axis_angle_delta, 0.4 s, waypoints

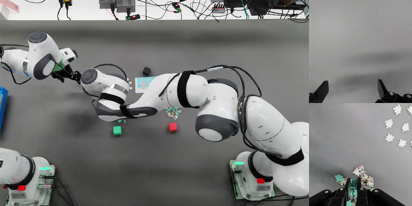R 319 164 53, 6 -8 -100, 55 -83 10, 16. L 459 396 83, 0 0 -100, -14 -99 0, 89. Camera -80 -29 1024, 40 -3 -92, -3 -100 2

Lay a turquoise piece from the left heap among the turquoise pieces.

right position: 6.7 -13.0 0.0; rotation: 0.26 0.24 0.94 8.1; gripper: 1.6
left position: 0.0 0.0 0.0; rotation: -0.22 0.87 -0.44 0.1; gripper: 8.9
